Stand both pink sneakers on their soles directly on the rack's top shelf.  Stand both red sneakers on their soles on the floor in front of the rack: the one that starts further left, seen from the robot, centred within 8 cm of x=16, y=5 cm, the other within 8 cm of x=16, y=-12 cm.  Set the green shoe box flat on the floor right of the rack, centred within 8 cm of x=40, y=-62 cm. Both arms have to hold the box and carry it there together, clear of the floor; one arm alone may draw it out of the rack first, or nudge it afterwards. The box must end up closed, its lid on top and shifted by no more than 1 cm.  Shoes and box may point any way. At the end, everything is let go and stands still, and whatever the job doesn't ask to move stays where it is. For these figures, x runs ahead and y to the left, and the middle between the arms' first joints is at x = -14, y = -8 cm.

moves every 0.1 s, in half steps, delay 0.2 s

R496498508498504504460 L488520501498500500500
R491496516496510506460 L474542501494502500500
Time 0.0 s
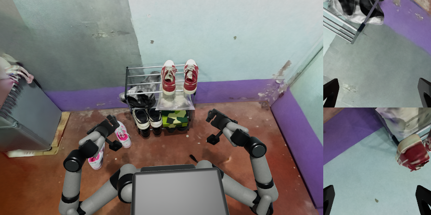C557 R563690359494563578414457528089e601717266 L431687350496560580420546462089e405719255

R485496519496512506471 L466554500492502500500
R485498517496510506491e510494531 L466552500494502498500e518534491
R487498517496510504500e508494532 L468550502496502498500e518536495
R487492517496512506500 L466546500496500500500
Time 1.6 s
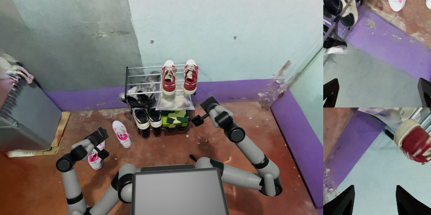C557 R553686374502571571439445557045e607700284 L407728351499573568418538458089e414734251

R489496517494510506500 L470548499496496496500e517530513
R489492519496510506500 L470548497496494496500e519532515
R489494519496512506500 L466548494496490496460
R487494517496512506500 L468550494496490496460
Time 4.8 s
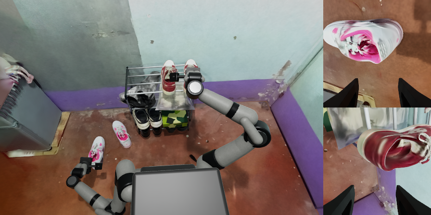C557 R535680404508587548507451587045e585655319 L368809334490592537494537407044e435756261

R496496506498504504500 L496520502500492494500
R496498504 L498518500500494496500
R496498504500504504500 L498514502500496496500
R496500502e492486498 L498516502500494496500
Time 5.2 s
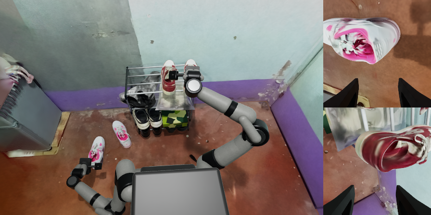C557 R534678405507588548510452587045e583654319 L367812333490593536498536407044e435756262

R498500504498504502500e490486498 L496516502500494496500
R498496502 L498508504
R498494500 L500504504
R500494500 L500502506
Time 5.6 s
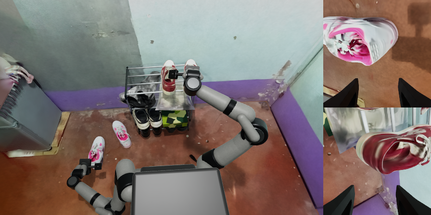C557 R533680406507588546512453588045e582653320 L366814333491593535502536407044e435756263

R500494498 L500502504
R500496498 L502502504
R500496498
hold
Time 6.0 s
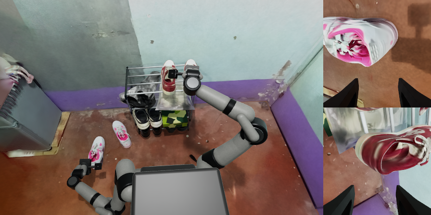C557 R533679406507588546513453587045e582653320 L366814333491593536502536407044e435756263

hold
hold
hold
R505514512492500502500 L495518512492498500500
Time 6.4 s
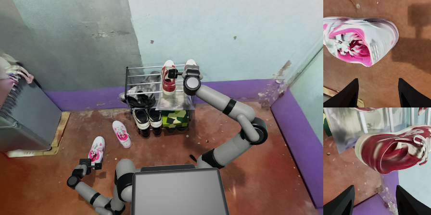C557 R533679406507588546512453587045e581652320 L366814333491593536502536407044e434756265

R511530523484498503500 L489534523484496499500
R514540531478498503500 L486540531480496499500
R513548529476498503500 L479532529480494501500
R509544526480496503500 L481536523480496501500
R507546524480496503500 L483540521482496499500
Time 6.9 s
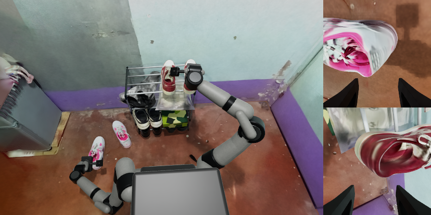C557 R536684411505593536513463592045e580653323 L364823339492596525507526404044e430755271

R505550518482498501500e481498517 L483538515488498501500
R501548514484498501500e483498515 L485532513492498502500
R497540512490498501500 L488534507494498502500
R494534510494498502500 L490536503
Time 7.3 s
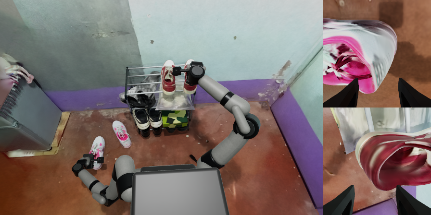C557 R538694414504597523513477596045e577655327 L363832342492599515509516402044e425753279

R498542508492498502500 L492534504496500500500
R498548508490498501500 L490534501
R500530506494498502494 L490516505498502502494
R498514502498498500494 L490498505500500502494
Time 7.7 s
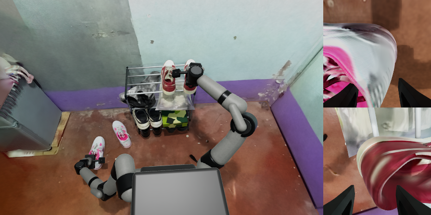C557 R538699416503598519513481597045e576656329 L362841342493599512510513401044e422750284

R496504502500498500488 L492494502500500502488
R496502502500500500488 L494496500500500502488
R498502502500500500488 L496498498500500502488
R498502502500500502488 L498498498500500500488
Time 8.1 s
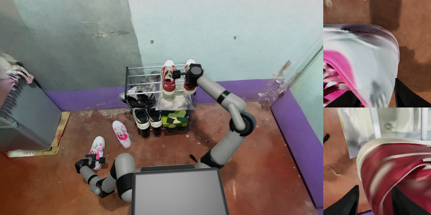C557 R538701416503598517512483598029e575657330 L362842343492599512509512401033e421749287

R500502502502500502488 L498496502500500500494
R500500502502500500488 L498498500500500500494
R500502502500500500494e498492498 L498500496500500500494
R500500502502500500494 L498500498500500500504
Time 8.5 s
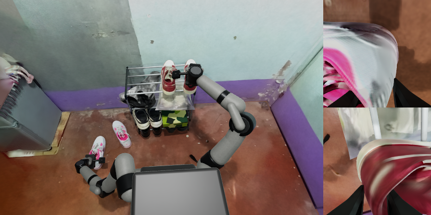C557 R537701416503599517512483598025e575657330 L362842343492599512509512401032e421749287

R500486500502498498494 L498474498
R498470498502498498504 L500452496
R498458494504498498500 L506440500
R496446492508500498500 L514444507
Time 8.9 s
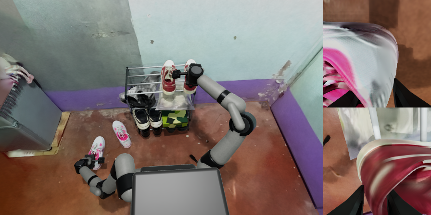C557 R538701416502599516513483598025e575656329 L360837340491599509510510401032e422750284

R497440490514500499500 L518446507
R499440486518500499500 L512446503
R502456492514502499500 L508468502
R504472500508502500500e501482486 L508490506e499500490
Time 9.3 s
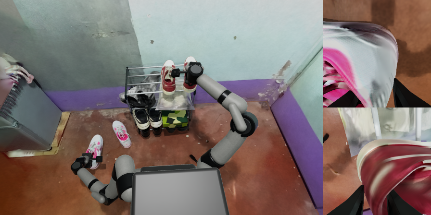C557 R536693413503598522511478597025e575653327 L361825340491599510510511401032e426753278

R504486502 L508498506e496498492
R502486502 L502496508
R498486502 L499494512
R498486502 L497492512
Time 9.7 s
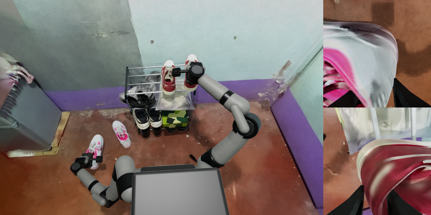C557 R537692413503597523513477596025e576651325 L363825339492599510509510401032e427753276

R498486502 L499494512
R500492502 L500494510
L500496506
L500498504
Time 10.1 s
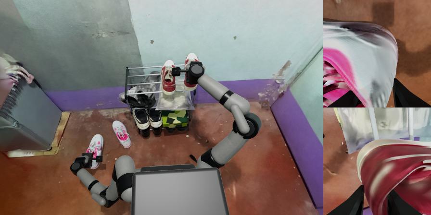C557 R537690413503597525512475596025e576651325 L363825340492599510509511401032e427753277

hold
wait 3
R521508487504490502500 L503476520504502502500
R541516476510478506500 L508454540510504502500
R547516474510478508500 L510450543512504501500
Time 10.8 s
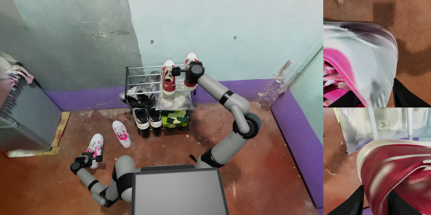C557 R538691413503596526509474596025e579653323 L363823342491599511508512401032e427753277

R547516474510478508500 L508454536510504500500
R549520472512476509500 L510454535508504500500
R545524472508480508500 L512458537508504500500
R544528470508480508500 L512454541510506500500
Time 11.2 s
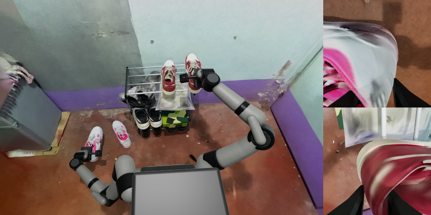C557 R547693407493594533492466594025e593662314 L363812351490597520505521402032e427753278

R540530464510476506500 L512450541510506500500
R534530464506478508500 L510454537508504500500
R532532464506478508500 L510452541508504500500
R532532462510474506500 L510450541510504500500
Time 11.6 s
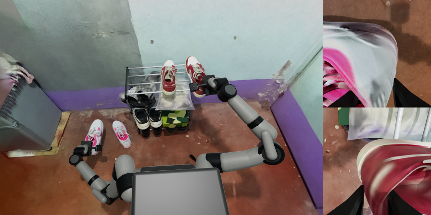C557 R555698402482591538480459589024e604677305 L365802360490595528501528404032e427753280

R530532463508478506500 L510454539510504500500e490494503
R526536459508480506500 L510452541510504500500e486492503
R524536455510476506500 L506452538508504502500
R522536459508478506500 L508456538508504500500
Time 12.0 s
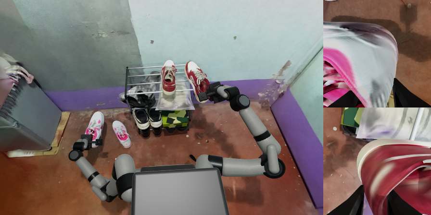C557 R561703395472586542468451581024e608692295 L368793369490593535499535406032e426752283

R524542459506480506500 L508450542510504500500
R520542455508476504500 L510446545510506502500
R518540459508478506500 L510450541510506502500
R518544461506480506500 L508450540510504502500e482486509
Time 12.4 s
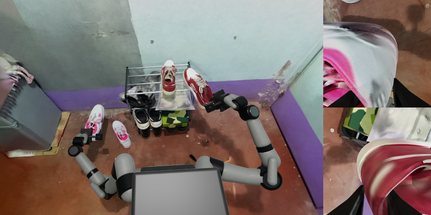C557 R564710387461582542456443569024e608705287 L369783377491590542495542409032e424751286

R520548459508478506500 L508448542510504500500e479484511
R516546463506480504500 L506450540510504502500
R512548467504484504500 L508448544512504501500
R508552466504482504500 L508444546512504501500
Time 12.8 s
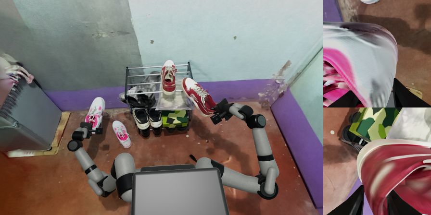C557 R568718380453579541447438558024e607714280 L371774386491587548492548413032e421748289

R507552470502484504500 L508448544512504501500
R507554474502488502500 L508446544512504503500
R501554474502486500500 L510446543512504501500e481480515
R499554474500488502500e489530487 L510450541510504500500e481478513
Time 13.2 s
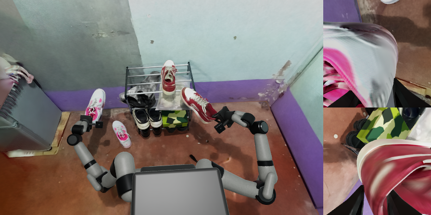C557 R570727374449577538441436549024e605719276 L373763394492583555489554417032e419745294

R499556478498490500500e487532489 L510444539510504502500
R497556480500490498500 L514440539510504502500
R489544481500490496500 L516446535508504500500
R487550483498492498500 L520442533506504500500
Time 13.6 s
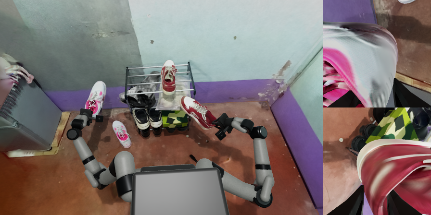C557 R571740370448578534436438545024e603723273 L375753402493579560486559421032e417742297

R485558483496492496500 L523440529504502500500
R485558483496492498500 L525444527506504500500
R485554483496494498500e486528495 L529442525e486480509
R483556485496494496500e484532497 L533444522e482476507
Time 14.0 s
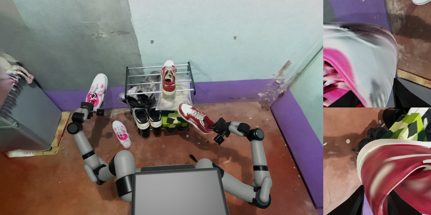C557 R570751368450581531431441543024e602726272 L380742408494576564483563424032e415739301

R485550487496494494500 L529448515500502504500
R485548489498494494500 L531444514500504502500
R480550493498496496500 L534442510
R479550489496494498500 L536446510
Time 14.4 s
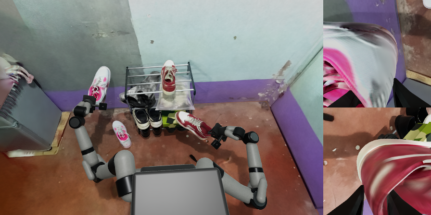C557 R569762366453584528427446542024e600730272 L386732412495576565482563425032e413735304

R481548489496496496500 L540444508498502500500e474466501
R480548493498496494500 L542448502494500500500e464458496
R478546493496496496500 L534450498494500504500
R476548493496496498500e484526503 L534446498496500502500
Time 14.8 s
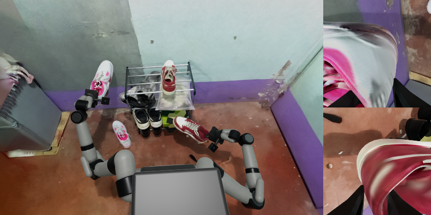C557 R567774364457587524423451541024e598733272 L395721414496578563481561423032e411730306

R476550497498496496500e480528503 L540448498494500502500e474452507
R476546493496496496500 L540450500494500502500e468444500
R476546493496496494500 L536444500494500504500
R472546497498498494500 L538442498494498502500
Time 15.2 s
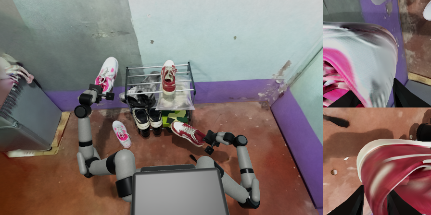C557 R564786362461590519420456542024e595737272 L404712414496580560480558421032e406722307

R472542497498498496500 L542450498494500502500e480442509
R470544497496498496500 L544450500492498500500e478428507
R470546501496500494500 L540448500490494501500
R472542501498500496500 L538446498492494502500
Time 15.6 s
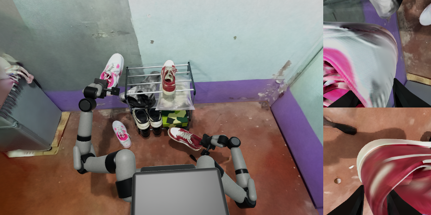C557 R561796361466593517416463540024e593740273 L414704414497584555481553417032e403711310

R468546498496500496500 L540452500492494502500e492416510
R464554500496500492500 L542456500490494501500
R470542501496502494500 L528458501494494502500
R468540500496502496500 L530458501494492500500e508422508
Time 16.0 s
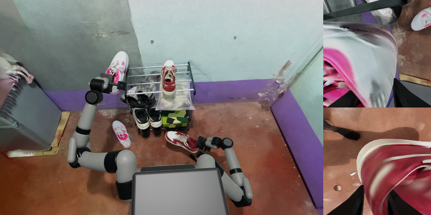C557 R555807361473595514413469540024e589744275 L424697413496588547483545412032e402696312

R468548504496502492500 L538468502486490499500e517406511
R468540502496502494500 L532468504492494500500
R466542498494502494500 L536460506494492500500
R468550504497502490500 L546470506486488499500e543412518
